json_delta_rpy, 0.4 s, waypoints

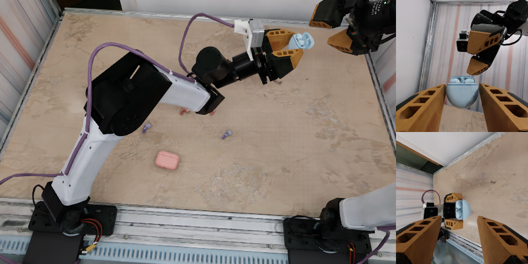R 335 -222 333, 46 52 -72, -6 -79 -61, 59. L 346 -179 282, 17 -87 45, -98 -11 15, 49. Camera -125 8 716, 48 1 -87, 6 -100 2

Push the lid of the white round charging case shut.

{"right": {"position": {"x": 12.9, "y": 4.0, "z": -2.8}, "rotation": {"roll": 0.5, "pitch": -2.2, "yaw": 1.4}, "grip": 0.65}, "left": {"position": {"x": -2.3, "y": 1.7, "z": 7.0}, "rotation": {"roll": -0.4, "pitch": -0.5, "yaw": 0.0}, "grip": 0.49}}
